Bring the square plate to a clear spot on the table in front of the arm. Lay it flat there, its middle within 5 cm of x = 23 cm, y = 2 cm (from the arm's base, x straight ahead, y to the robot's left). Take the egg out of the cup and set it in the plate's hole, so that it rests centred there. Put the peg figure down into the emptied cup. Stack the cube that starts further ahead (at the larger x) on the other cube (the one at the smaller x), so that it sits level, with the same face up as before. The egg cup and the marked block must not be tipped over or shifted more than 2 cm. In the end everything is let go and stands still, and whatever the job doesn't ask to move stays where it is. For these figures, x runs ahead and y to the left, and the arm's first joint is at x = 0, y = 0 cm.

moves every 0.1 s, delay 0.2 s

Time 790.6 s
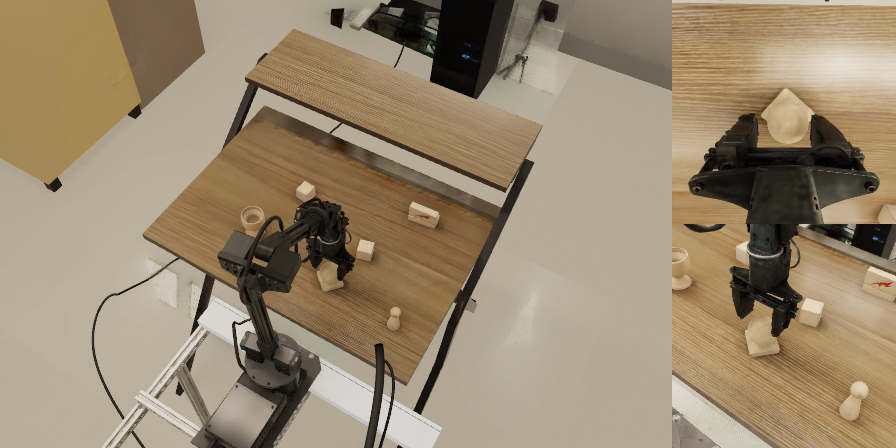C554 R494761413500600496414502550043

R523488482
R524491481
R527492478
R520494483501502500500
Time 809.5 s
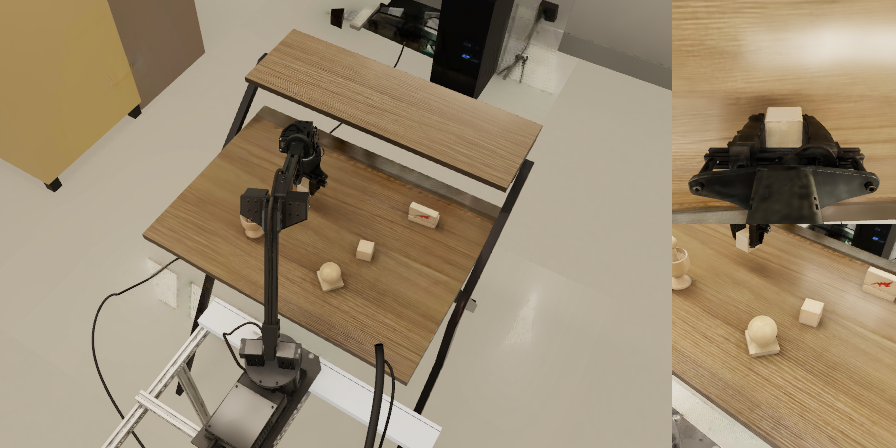C554 R482763464499600500416500555030

R525493472501495499490
R526493472501494498490
R522494476500495499490
R523494475500495499490
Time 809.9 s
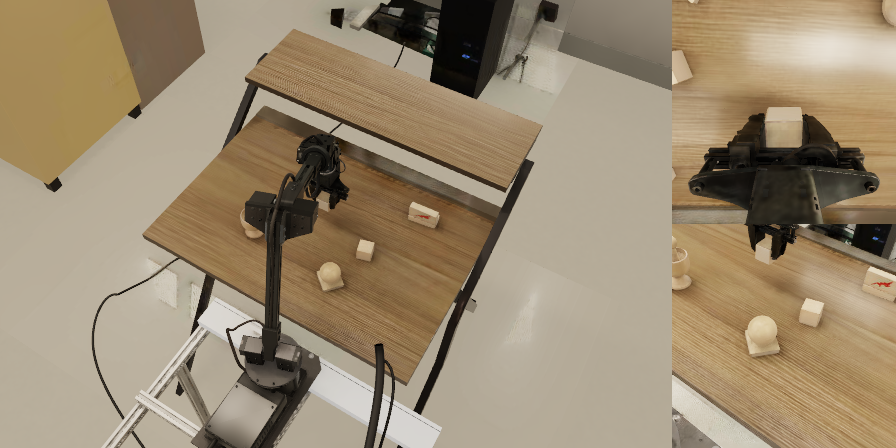C554 R492761453499600500412499547030

R525495473501493499490
R520495479501496499490
R520496478500496499490
R521497475500492499490
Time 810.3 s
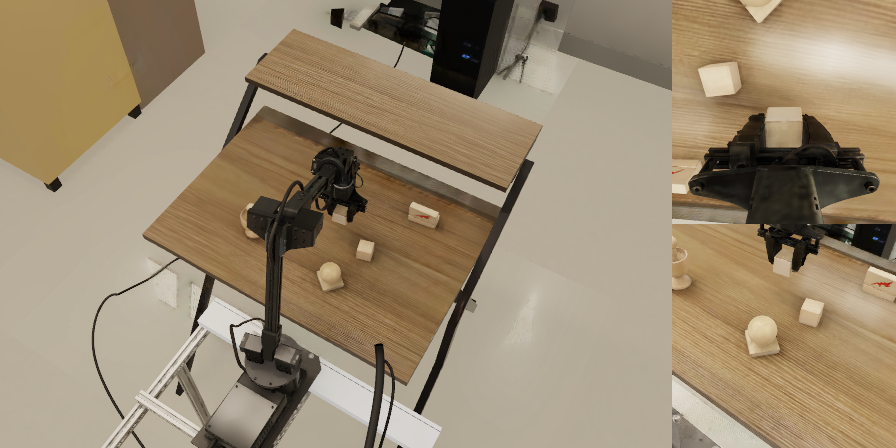C554 R500759443500600500408500539030

R522500474500494499490
R521502477500496499490
R513501486
R508507491499500500490
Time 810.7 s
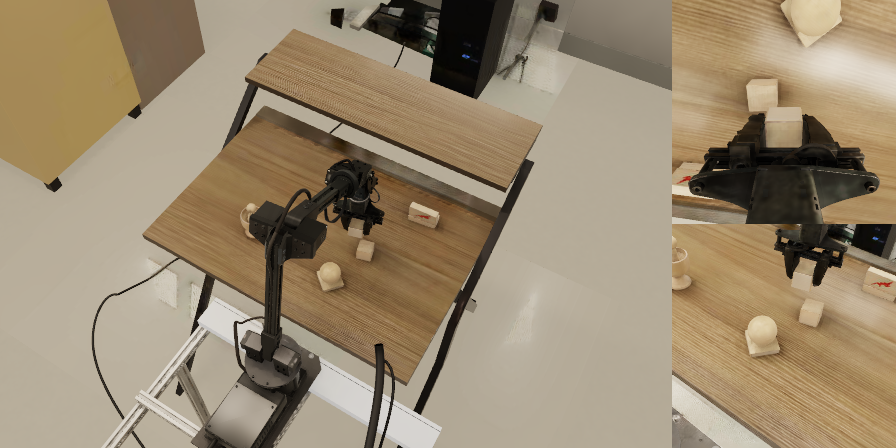C554 R508759434500600500404500529030

R505512492
R505513492498500501490
R504511493
R503509496
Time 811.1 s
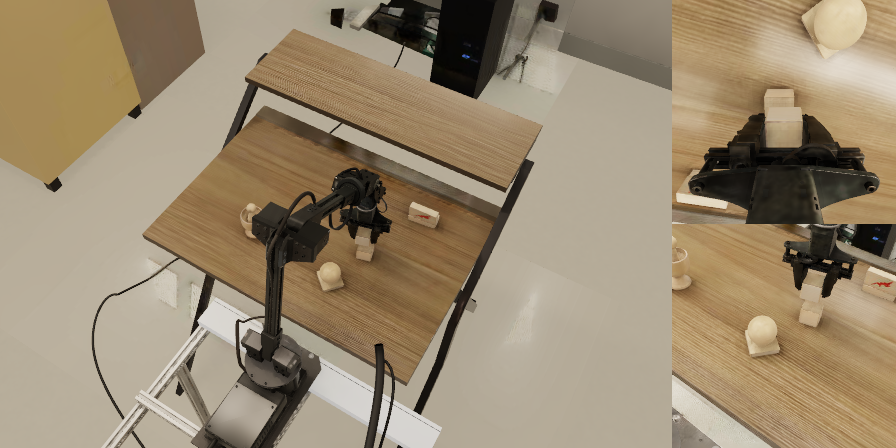C554 R510761431500600501404500528030

R502510496
R501510497
R501508497
R501503500
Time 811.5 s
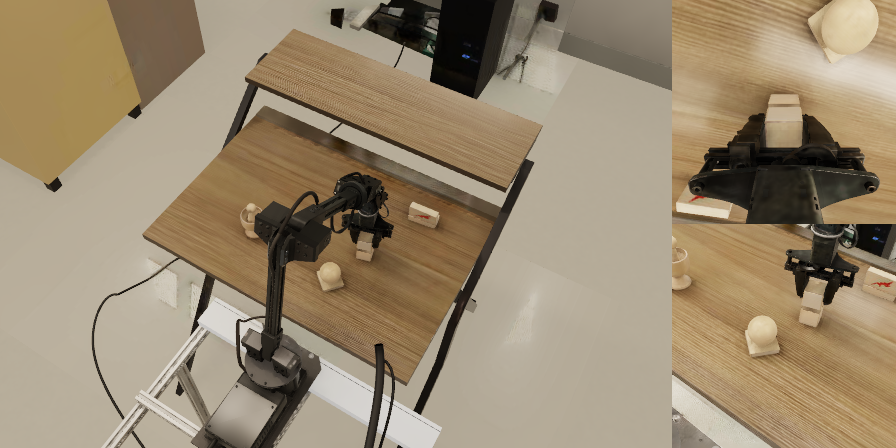C554 R511764430500600501404500528030

R501498503501501500490
R500498502
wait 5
R501494500501500500514
R501488501502500499514
